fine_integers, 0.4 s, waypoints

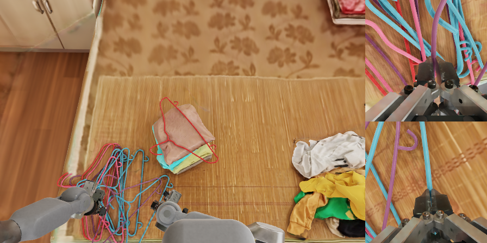R 319 148 39, 30 22 -93, -38 -87 -32, 5. L 274 376 85, 5 -13 -99, -23 -97 11, 5. Camera 16 48 1469, 46 0 -89, 2 -100 1
31932,14800,3870,-27688,6180,-3556,458,27417,37611,8493,29975,-3403,1019,547

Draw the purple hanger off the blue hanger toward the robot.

30816,9462,7497,-28083,7165,-3470,0,25402,32074,12479,30453,-5274,2557,0
